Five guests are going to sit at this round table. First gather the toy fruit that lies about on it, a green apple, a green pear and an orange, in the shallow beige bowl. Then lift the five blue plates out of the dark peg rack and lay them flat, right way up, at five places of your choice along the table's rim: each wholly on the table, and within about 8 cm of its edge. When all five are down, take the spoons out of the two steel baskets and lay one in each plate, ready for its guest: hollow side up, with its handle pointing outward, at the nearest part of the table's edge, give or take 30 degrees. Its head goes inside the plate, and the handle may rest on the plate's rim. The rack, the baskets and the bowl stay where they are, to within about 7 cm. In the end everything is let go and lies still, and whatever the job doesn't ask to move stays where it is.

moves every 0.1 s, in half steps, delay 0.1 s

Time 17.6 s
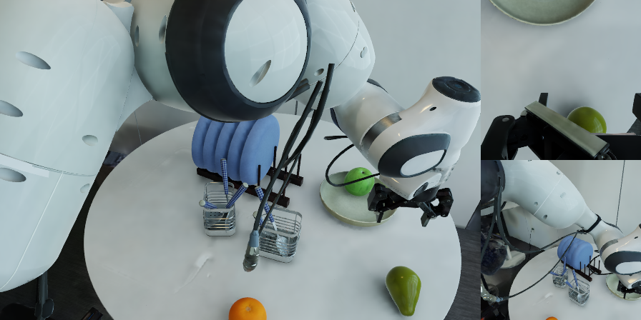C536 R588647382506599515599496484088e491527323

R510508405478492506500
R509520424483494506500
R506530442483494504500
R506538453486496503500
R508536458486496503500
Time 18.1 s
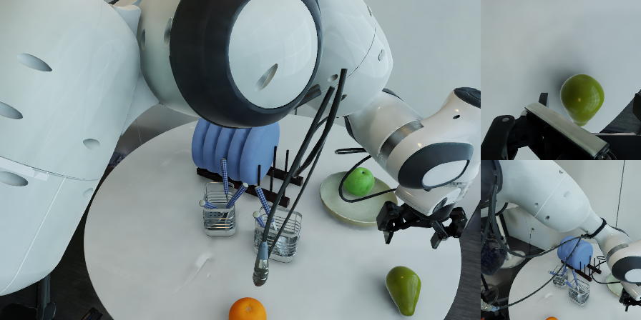C536 R588651371501600508599500486088e493527322

R510530463487496501500
R516522465487496499500
R517518468489496500500
R518514471489496500500
R516514470489496500500
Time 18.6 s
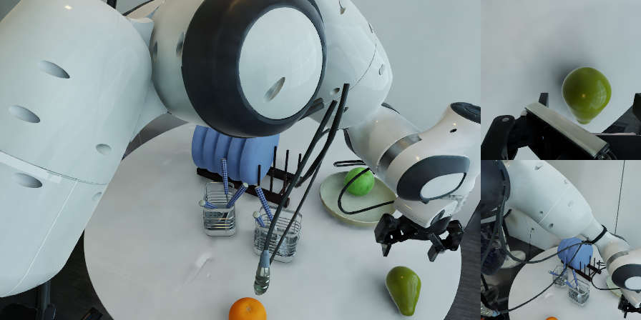C536 R588656368500600505599501487088e494530323

R516514470489496500500
R515510474489496500500
R516504476492496499500
R515500478492496499500
R515498478492496499500
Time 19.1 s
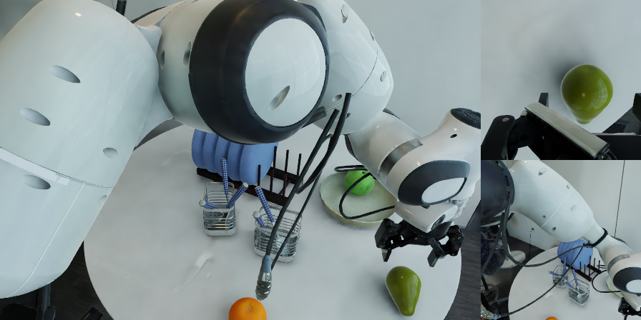C536 R588658367499600503599501487088e495532323

R515498478492496499500
R513498477492496499500
R512498481
R507500488
R504500495
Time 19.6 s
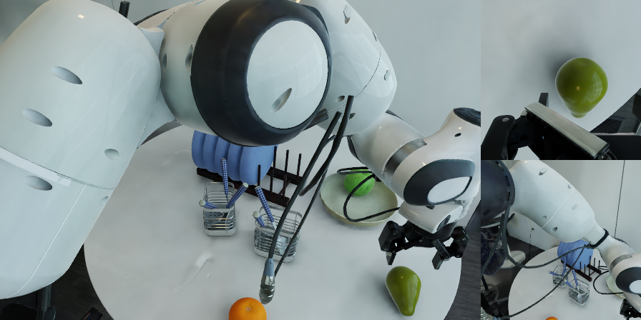C536 R590658365499600500599501489088e495532323

hold
hold
hold
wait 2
R496524500
R494550500500498500500
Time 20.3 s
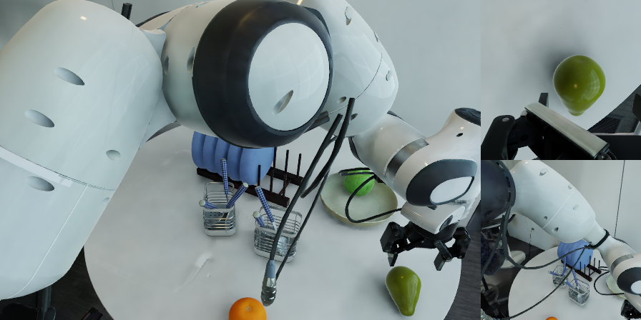C536 R590658364499600499599501489088e496533323

R496570500
R499580504
R506574507
R509564510506500496500
R513546511508500497500
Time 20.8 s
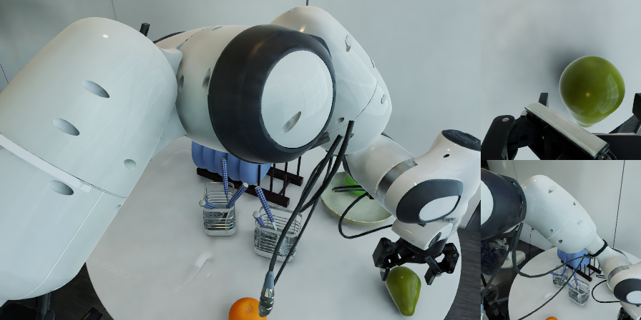C536 R588671362498600496600501491088e498539325

R512534513510502497500
R509518514510502497500
R509510514510502497500
R507504516509502499500
R505502515509502499500
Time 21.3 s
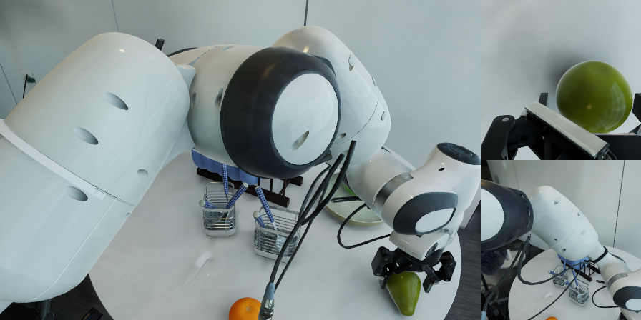C536 R589674362499600496600501491088e499542325

R505504515509502499500
R504504512509502499500
R503504510507500498460
R502504505505500498460
R501504503503500499460
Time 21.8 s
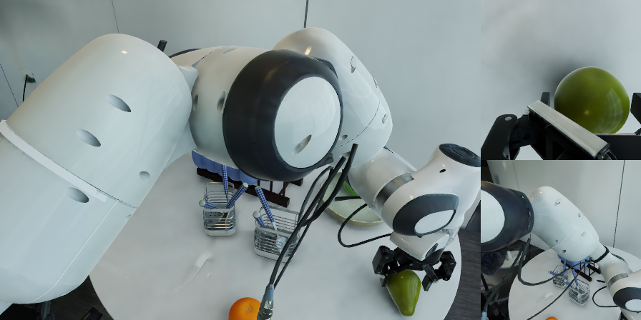C536 R590675364499600499599501490079e500542325

R500502500500500500460
R496474499500498500460
R496448499500498500460
R497408514505506498460
R496372526509512495490
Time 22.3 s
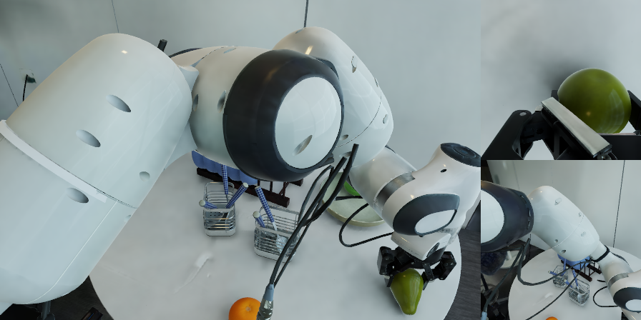C536 R591672366501600501599500490067e499541325

R491366556516522493490
R482376579518528492490
R474410588517530494490
R474440588514528493490
R478462582511528494490
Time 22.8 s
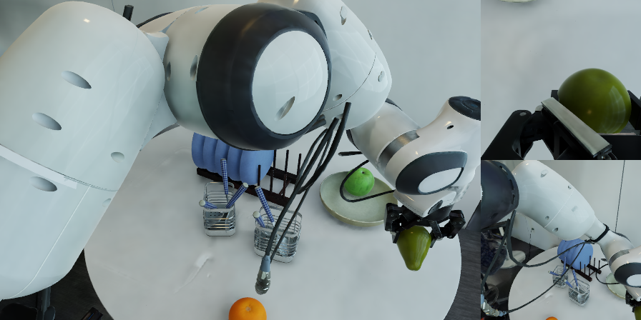C536 R593653380507599513598496479067e495533324

R487476581512526492490
R494478586514526493490
R501480589514526493490
R506490595514526491490
R508498600514526491490
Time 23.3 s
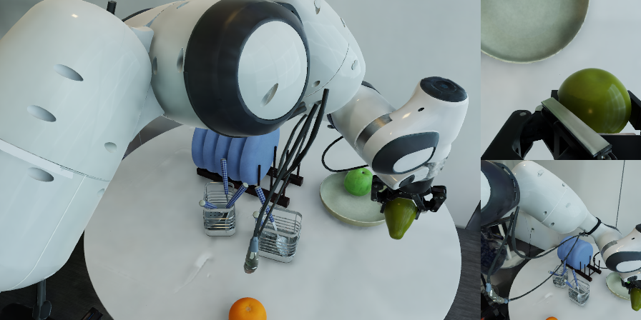C536 R592648398514596522593495464067e491535328

R507504602514526491490
R508512604514526491490
R510520605514524491490
R511524603515524489490
R512544591515524489490
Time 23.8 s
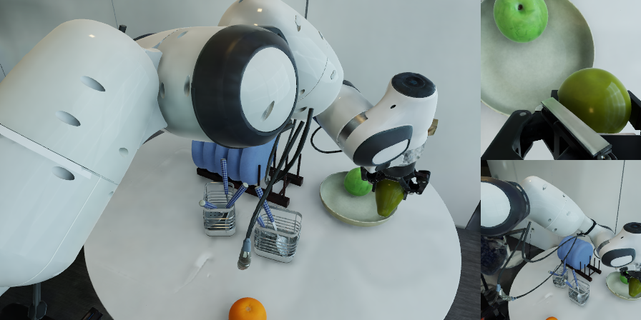C536 R592649414522593529588494452067e490542333

R511558580515524489490
R510566568514522491490
R507552552509516493490
R507546537506510496490e489572522
R504536527503506497490e488560519
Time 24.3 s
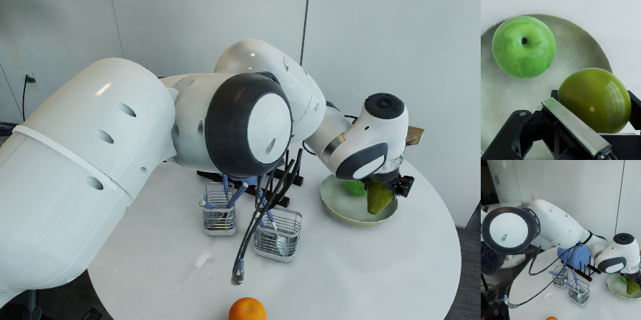C536 R593662425530589534581495441067e490556338

R505530521501504496490
R501526520
R497522518
R498518516
R499514514
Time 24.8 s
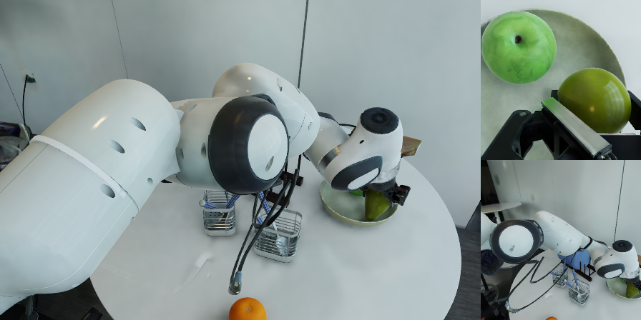C536 R594668426531589534580496440067e490563339

R499512514
R497516512
R496520509e487530512
R497518507e485528511
R493518506
